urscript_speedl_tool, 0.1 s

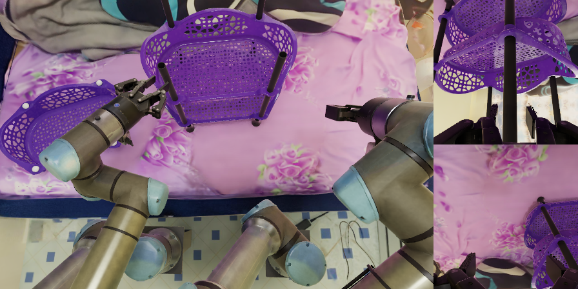R 302 578 244, 4 87 50, -100 1 5, 88. L -169 608 335, 47 41 78, -85 0 52, 39. Camera 1034, -3 96 27, 100 3 0

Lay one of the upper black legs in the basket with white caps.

speedl(in_tool([0.000, 0.000, 0.000, 0.00, 0.00, 0.00]), a=5) # right
rq_move(0) # right
speedl(in_tool([0.001, 0.002, 0.062, 0.00, 0.00, 0.00]), a=5) # left
rq_move(143) # left
